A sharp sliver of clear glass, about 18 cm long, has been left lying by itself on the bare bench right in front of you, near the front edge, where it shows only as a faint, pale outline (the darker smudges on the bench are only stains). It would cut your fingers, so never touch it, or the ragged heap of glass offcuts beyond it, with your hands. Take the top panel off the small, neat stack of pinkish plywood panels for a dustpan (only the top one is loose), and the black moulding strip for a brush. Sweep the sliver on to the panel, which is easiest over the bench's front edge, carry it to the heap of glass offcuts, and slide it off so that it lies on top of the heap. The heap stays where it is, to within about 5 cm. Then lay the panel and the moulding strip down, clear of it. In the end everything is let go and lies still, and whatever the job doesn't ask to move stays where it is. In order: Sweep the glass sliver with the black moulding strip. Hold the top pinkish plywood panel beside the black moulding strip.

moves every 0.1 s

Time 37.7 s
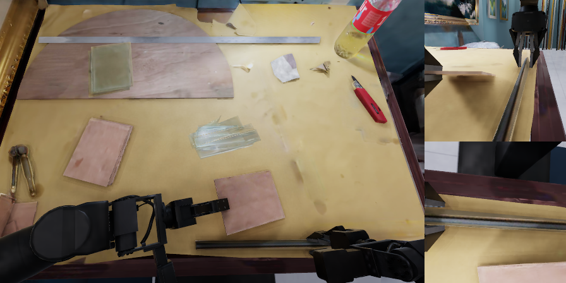C570 R567645230473596498492500600026e629547175 L512632254592534520467594493007e395571211

R501501499500500499518e498502497 L500509500500500501505
R501501499500500499512 L500510500
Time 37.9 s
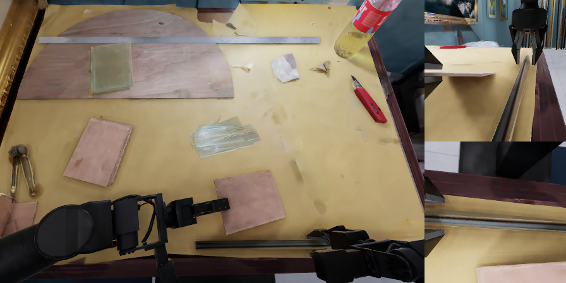C570 R567645229474597498492500600032e629547175 L512633254592534520467594493008e396571211

R500501499500500500513 L498514499499500503505
R501501500500500500507 L497517498499500505500
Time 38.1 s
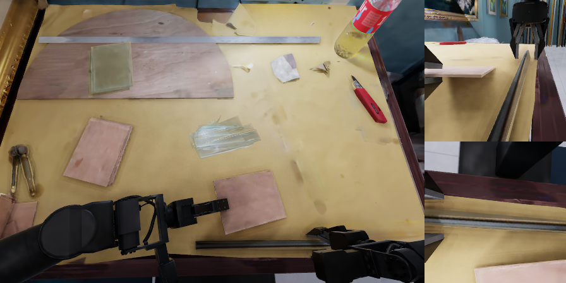C570 R567645229474597498492500600043e628547175 L512636254591537520464593492011e397572211

L497517499499500506506
L498517499499500505500
